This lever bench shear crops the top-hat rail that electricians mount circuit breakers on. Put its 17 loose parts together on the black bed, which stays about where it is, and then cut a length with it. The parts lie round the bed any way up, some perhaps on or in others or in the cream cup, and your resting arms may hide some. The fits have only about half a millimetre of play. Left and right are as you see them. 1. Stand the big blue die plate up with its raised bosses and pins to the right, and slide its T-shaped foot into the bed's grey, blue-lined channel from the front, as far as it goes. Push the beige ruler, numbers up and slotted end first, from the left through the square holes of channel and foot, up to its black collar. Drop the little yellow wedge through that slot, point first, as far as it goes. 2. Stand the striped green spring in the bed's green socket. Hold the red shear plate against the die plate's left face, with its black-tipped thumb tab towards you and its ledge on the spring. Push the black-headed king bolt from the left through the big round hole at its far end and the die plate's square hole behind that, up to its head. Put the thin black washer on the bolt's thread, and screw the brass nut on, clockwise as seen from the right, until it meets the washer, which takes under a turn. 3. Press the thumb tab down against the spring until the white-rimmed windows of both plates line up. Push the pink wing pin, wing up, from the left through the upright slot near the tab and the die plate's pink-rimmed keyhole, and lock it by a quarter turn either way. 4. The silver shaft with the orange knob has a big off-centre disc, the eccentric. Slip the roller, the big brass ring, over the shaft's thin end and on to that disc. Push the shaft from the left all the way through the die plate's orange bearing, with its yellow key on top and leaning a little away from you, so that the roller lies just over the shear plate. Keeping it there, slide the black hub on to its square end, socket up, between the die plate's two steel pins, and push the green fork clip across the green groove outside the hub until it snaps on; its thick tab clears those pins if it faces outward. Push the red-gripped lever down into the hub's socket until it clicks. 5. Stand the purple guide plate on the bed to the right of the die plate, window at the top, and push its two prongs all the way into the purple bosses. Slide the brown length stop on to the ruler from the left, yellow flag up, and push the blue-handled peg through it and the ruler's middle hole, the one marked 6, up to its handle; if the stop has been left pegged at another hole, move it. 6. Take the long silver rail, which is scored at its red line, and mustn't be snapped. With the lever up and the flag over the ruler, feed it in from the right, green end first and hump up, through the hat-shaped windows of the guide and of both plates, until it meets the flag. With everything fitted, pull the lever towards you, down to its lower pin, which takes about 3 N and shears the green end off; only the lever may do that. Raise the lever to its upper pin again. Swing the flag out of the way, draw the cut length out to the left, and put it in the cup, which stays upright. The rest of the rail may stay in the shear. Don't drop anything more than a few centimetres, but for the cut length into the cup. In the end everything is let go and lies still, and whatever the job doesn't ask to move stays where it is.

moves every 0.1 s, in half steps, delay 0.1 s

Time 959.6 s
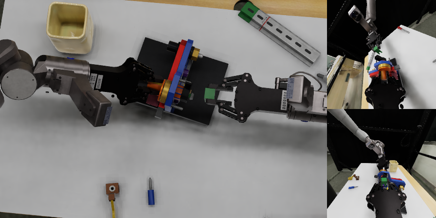C579 R516730301402509517517500598020e605671236 L496740308592540500474558423018e389680250

R483496507481524521490
R490498501488514512490
R490500499495506505490
R489496506497504505490
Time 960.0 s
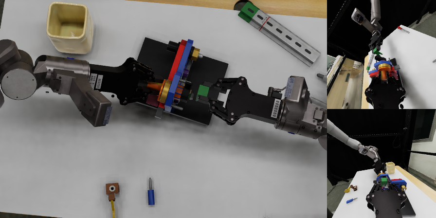C579 R514730302404502528528511595020e605673234 L496740308592540500474558423018e389680250

R487498506497504505490
R485496506497506505490
R485496506497504505490
R488496504
